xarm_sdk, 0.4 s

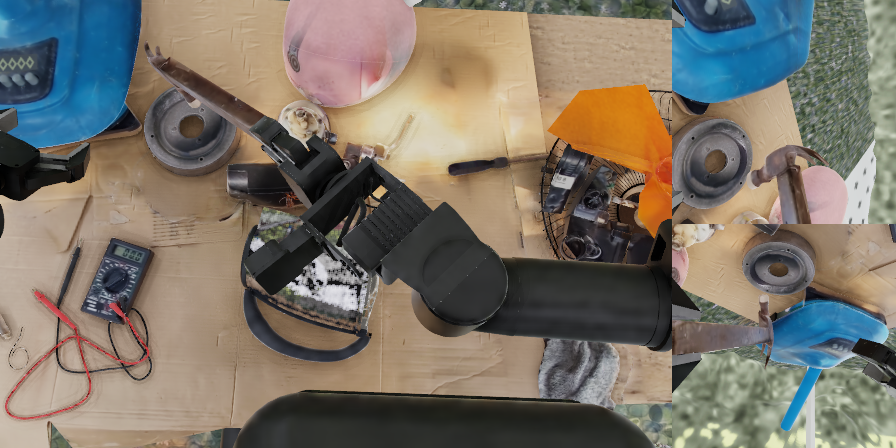R 428 130 282, 63 64 -44, 29 33 90, 26. L 460 428 197, 74 -31 -60, -38 -92 0, 107. Camera 160 37 971, 23 1 -97, 5 -100 0
right.set_servo_cartesian([428.1, 130.1, 281.8, 116.1, 1.3, 136.2])
right.set_gripper_position(205)
left.set_servo_cartesian([460.3, 428.3, 197.3, -179.7, -53.4, -22.8])
left.set_gripper_position(850)

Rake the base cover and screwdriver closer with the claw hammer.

right.set_servo_cartesian([381.4, 51.7, 299.8, 115.0, 1.5, 133.2])
right.set_gripper_position(0)
